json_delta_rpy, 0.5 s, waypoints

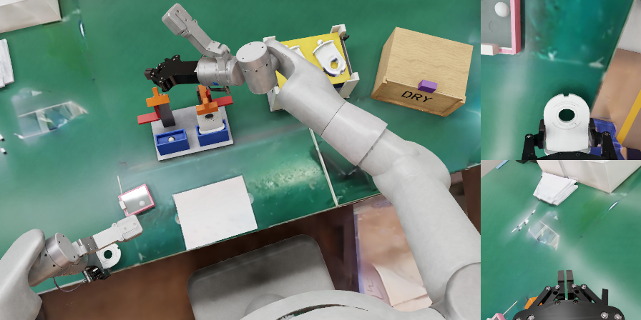R 613 88 181, 45 78 -43, 72 -60 -34, 3. L 288 337 34, 1 -5 -100, -97 -23 0, 54. Camera 173 37 1036, 22 -8 -97, -33 -94 0

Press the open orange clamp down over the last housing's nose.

{"right": {"position": {"x": 0.0, "y": 0.0, "z": -0.1}, "grip": 0.03}, "left": {"position": {"x": -5.2, "y": -99.3, "z": 21.2}, "rotation": {"roll": -29.1, "pitch": -9.6, "yaw": 9.2}, "grip": 0.18}}
